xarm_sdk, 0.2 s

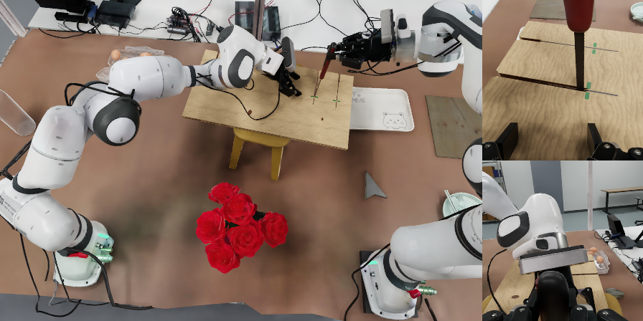R 566 -240 440, 8 96 -28, 99 -10 -5, 31. L 576 -168 257, 7 -73 -68, -100 -9 0, 71. Camera -206 -18 1196, 44 3 -90, 9 -100 2
right.set_servo_cartesian([565.6, -240.0, 439.7, -169.7, -73.2, 74.4])
right.set_gripper_position(303)
left.set_servo_cartesian([576.1, -168.3, 256.7, -179.8, -47.4, -84.8])
left.set_gripper_position(683)

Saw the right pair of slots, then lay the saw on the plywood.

right.set_servo_cartesian([577.1, -238.0, 417.7, -157.7, -73.5, 61.4])
right.set_gripper_position(0)
left.set_servo_cartesian([577.2, -169.9, 242.8, -180.1, -47.1, -85.0])
left.set_gripper_position(677)
